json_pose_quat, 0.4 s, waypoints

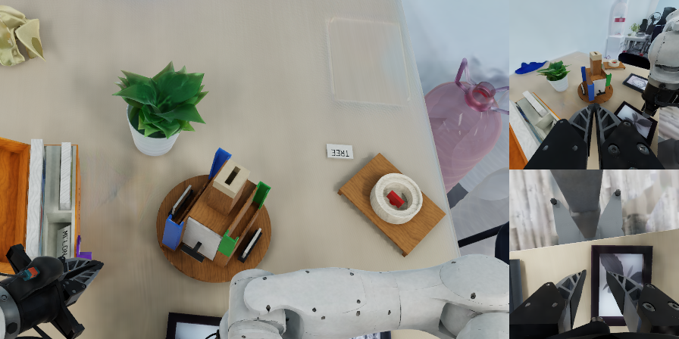R 214 5 35, -16 3 -99, 14 99 0, 34. L 334 218 230, 50 -71 -50, -82 -58 0, 0. Camera 11 193 1170, 45 -21 -87, -9 -98 19
{"right": {"position": [0.214, 0.005, 0.035], "rotation": [0.082, -0.071, -0.994, -0.007], "gripper": 0.034}, "left": {"position": [0.334, 0.218, 0.230], "rotation": [0.230, 0.769, -0.399, 0.443], "gripper": 0.000}}

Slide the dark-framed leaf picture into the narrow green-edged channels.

{"right": {"position": [0.212, 0.006, 0.026], "rotation": [0.084, -0.069, -0.994, -0.007], "gripper": 0.035}}
